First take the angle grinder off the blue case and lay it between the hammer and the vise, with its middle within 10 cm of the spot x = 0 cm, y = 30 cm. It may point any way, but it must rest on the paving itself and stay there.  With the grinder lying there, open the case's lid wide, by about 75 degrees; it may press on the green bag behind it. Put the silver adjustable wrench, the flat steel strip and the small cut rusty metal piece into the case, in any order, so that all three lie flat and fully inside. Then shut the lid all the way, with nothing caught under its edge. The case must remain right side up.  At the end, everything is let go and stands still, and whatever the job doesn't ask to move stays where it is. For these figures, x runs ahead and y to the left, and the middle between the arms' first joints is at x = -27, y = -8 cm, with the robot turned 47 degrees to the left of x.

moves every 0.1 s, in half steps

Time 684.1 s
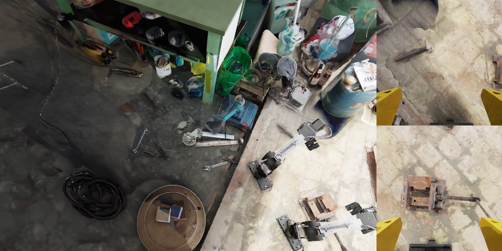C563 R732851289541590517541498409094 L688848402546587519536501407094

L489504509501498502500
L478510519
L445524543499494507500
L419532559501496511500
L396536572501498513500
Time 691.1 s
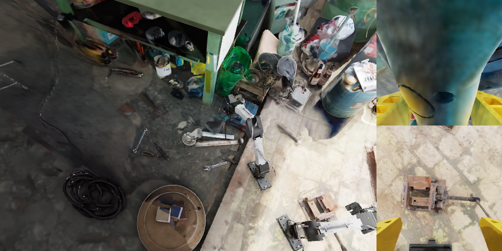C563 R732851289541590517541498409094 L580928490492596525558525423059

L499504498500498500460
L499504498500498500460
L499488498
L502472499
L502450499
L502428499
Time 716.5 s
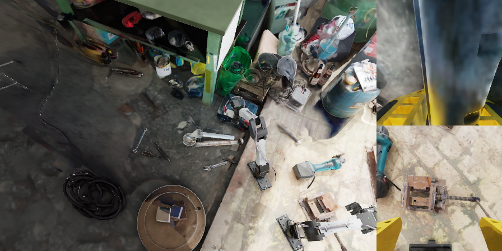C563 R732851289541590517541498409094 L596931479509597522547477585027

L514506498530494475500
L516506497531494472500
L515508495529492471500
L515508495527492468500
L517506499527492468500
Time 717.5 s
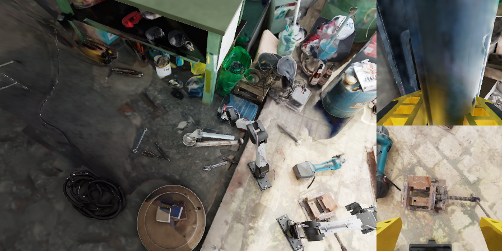C563 R732851289541590517541498409094 L596926483529572563540431561025

L523482512516490468500
L527480505510490469500
L526494499503490472500
L524510495495490474500
L522528490488490475500
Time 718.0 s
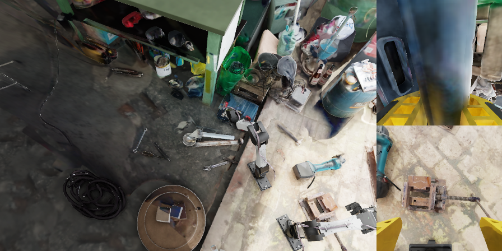C563 R732851289541590517541498409094 L597919486532562571538423551025

L519534489487488475500
L519534489487488475500
L521534488487488475500
L518534487486490478500
L518534487486492480500
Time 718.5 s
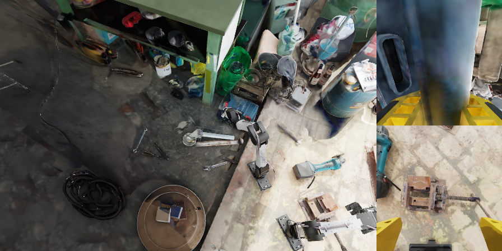C563 R732851289541590517541498409094 L597919486533561572533421552024

L515532489486494484500
L513532490488494488500
L507530492490496492500
L506528493491496495500
L500522496493498499500
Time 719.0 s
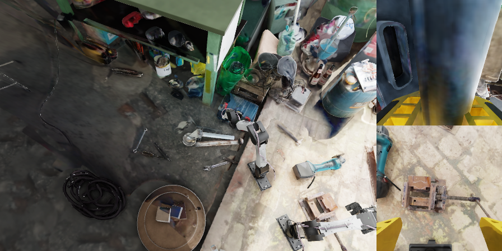C563 R732851289541590517541498409094 L599921485536562570527421556024

L498512496
L496506500
L496502502
L495500503
L495500503
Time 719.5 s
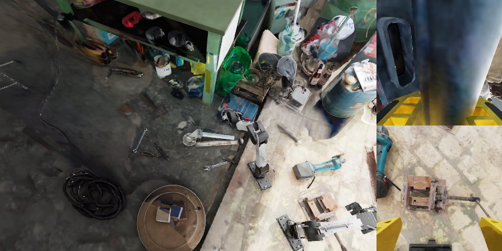C563 R732851289541590517541498409094 L600923484536563569526422557024

L495498503
L495496503
L495496504
L495496504
L495496504
L495494504
L494476511503498501531
L491458519503498501531
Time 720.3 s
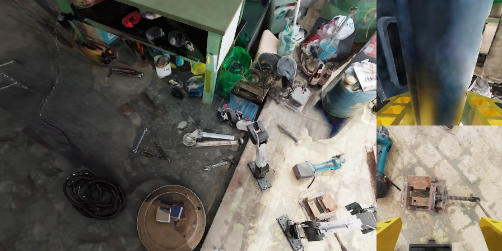C563 R732851289541590517541498409094 L600922484536564568526423558047

L497438528503498501530
L501420535505498502516
L502406539511498504508
L504392542512498503500
L508376551517498503500
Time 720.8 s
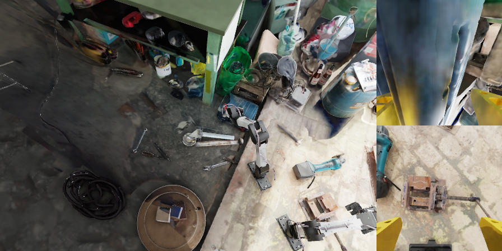C563 R732851289541590517541498409094 L601919486536569563525428565070

L513360562522500505500
L518356569527500505500
L521356570527502505500
L522366562521500503500
L522378558519500502500
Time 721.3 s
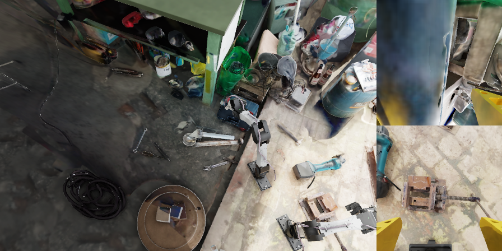C563 R732851289541590517541498409094 L604904496536567565526426562070

L520390559517498503500
L520404557514498502500
L516422554512496501500
L515438552509496500500
L513446551506496499500
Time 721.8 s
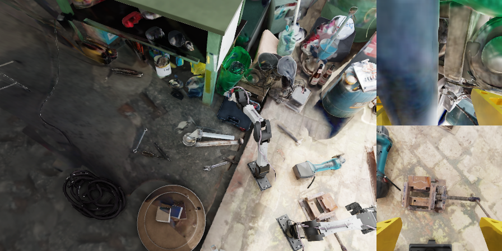C563 R732851289541590517541498409094 L609891506536565567527424559070

L513450553505496502500
L514454555505496502500
L515458557506496504500
L514464555505496502500
L513468553505496502500
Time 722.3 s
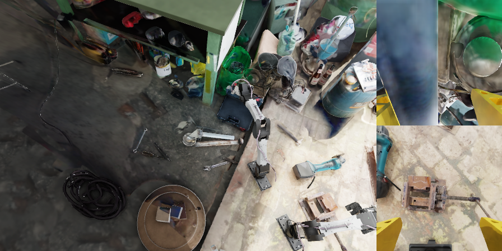C563 R732851289541590517541498409094 L614884516537564567527424558070

L513474551505494502500
L512478550505494502500
L505484535503494503500
L503488530505496502500
L500490529505496502500
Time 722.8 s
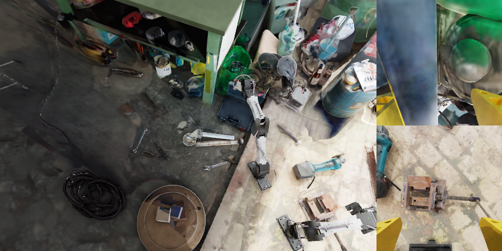C563 R732851289541590517541498409094 L618881523536563568527423557070

L503490530507496501500
L502492528508496503500
L500494524508496503500
L500494524510496502500
L498496521508496503500
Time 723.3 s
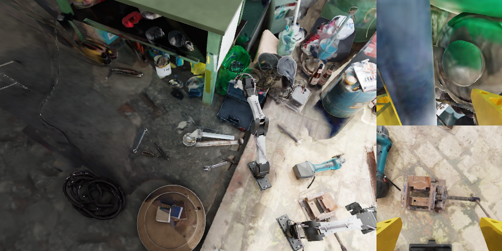C563 R732851289541590517541498409094 L619880527536561570527421555070

L498494521510494502500
L500494524512494501500
L499494518510496502500
L496496511505496502500
L497498508
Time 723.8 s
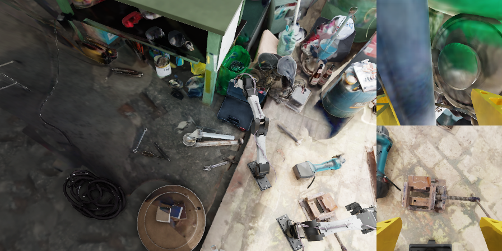C563 R732851289541590517541498409094 L620880529536559573526419552070

L497496508
L497498508
L497498508
L495498504
L496496502
L497496499
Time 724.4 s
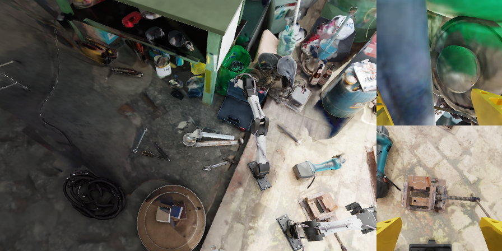C563 R732851289541590517541498409094 L620880530535558574526418551070

L497494499
L497494499
L497494499
L497494499
L497494499
L497494499
L497494499
L494494492
L491492484
L479484459
L466472432
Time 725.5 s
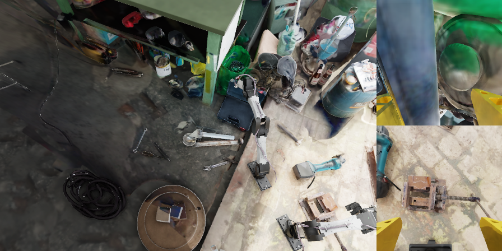C563 R732851289541590517541498409094 L620880528534558574528419551070

L451476404493494503500
L435482387489488505500
L427510370483480510492
L424534363478474514492
L422552358471470518491
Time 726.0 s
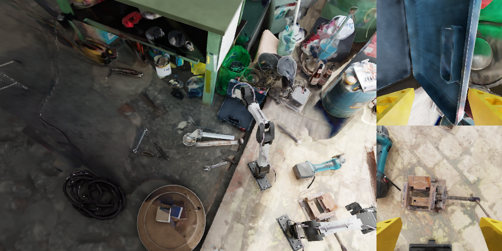C563 R732851289541590517541498409094 L610880504525566571527425561062

L417556358469468519494
L414558355470468520492
L414560350467466519495
L417560349467466519492
L419562348465466520494
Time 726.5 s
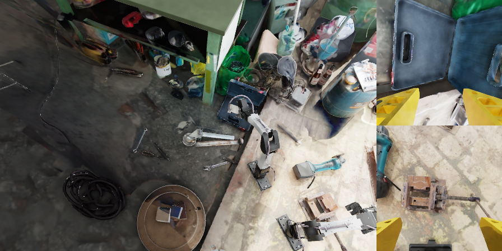C563 R732851289541590517541498409094 L596888476504580560521441578050

L420562345464468519494
L420562345464468517500
L421564343463468515500
L424564344462468513500
L427564342461468511500
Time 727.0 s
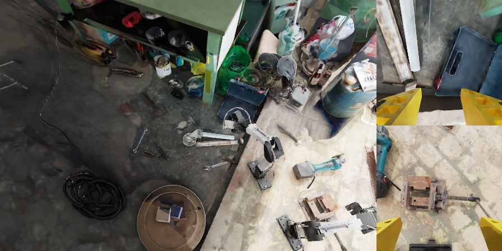C563 R732851289541590517541498409094 L581898447485590541509460591046

L431564340460468509500
L432562338459468508500
L436562336459470506500
L437562335457470507500
L442562335457472507500
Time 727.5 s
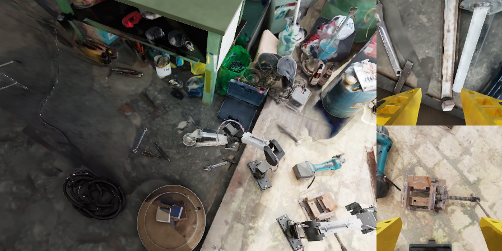C563 R732851289541590517541498409094 L567908418475595516489481598046

L449558345460474505500
L454552356462476504500
L469544389468482502500
L485542414472488497500
L501538445480492494500
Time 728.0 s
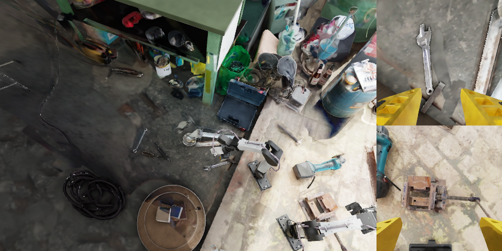C563 R732851289541590517541498409094 L557913399468595498478495597046

L509534458485494491500
L513530470488496492500
L513530472490496492500
L515530471490494492500
L516530473491494491500
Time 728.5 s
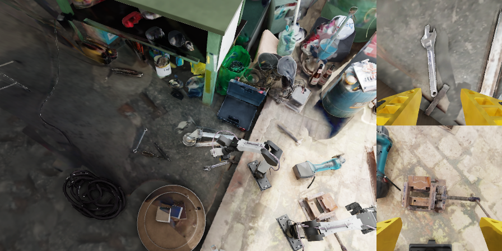C563 R732851289541590517541498409094 L557915397469595495478498597046

L512522479492496493500
L507512486496496495500
L504506494
L505504496
L504502498
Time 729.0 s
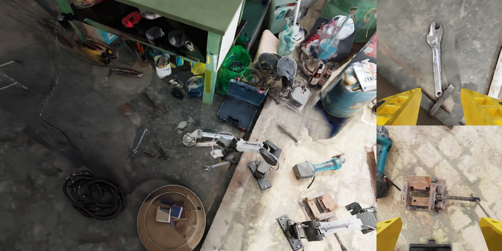C563 R732851289541590517541498409094 L558917395471595492476501597046

hold
hold
hold
hold
L495514498
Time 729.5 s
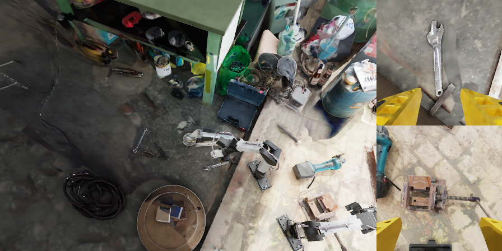C563 R732851289541590517541498409094 L558917394471595492476501597046

L489526494
L478562486
L470588483
L472608478
L475612479497506495500
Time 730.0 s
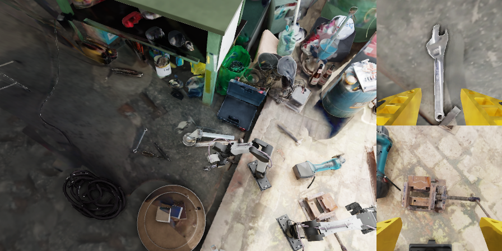C563 R732851289541590517541498409094 L552933391470595490472501596046

L483602486500506496500
L490592493502508495500
L498568501503508497500
L503548505503508497500
L502524508504506498500
